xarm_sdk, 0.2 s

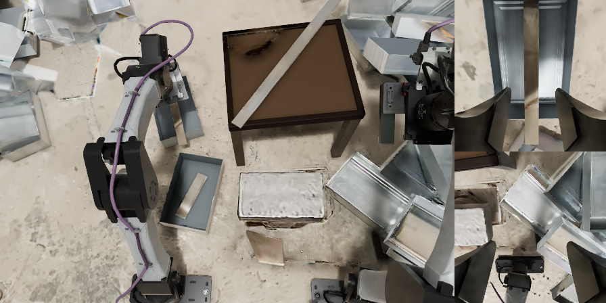R 274 -271 316, 45 -1 -89, -2 -100 0, 87. L 493 252 114, 50 16 -85, 30 -95 0, 54. Camera -9 -3 884, 40 10 -91, 4 -99 -10
right.set_servo_cartesian([273.6, -271.1, 315.9, 179.8, -26.5, -1.1])
right.set_gripper_position(850)
left.set_servo_cartesian([493.2, 251.8, 114.4, -179.9, -31.6, 17.6])
left.set_gripper_position(532)

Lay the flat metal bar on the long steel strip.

right.set_servo_cartesian([273.5, -271.0, 316.1, 179.8, -26.5, -1.0])
left.set_servo_cartesian([503.0, 253.4, 89.4, -180.8, -33.7, 18.1])
left.set_gripper_position(487)
